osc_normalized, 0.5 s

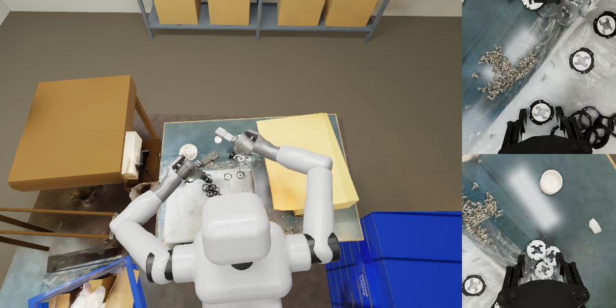R 552 -32 47, 34 18 -92, 73 -66 14, 50. L 441 115 17, 22 -28 -93, -78 -63 0, 47. Camera -84 20 1268, 46 -3 -89, -10 -99 -2

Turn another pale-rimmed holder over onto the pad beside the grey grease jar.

[0.023, 0.025, -0.179, 0.008, 0.019, 0.003, -0.39, 0.001, -0.002, 0.107, 0.006, 0.001, 0.002, -0.29]
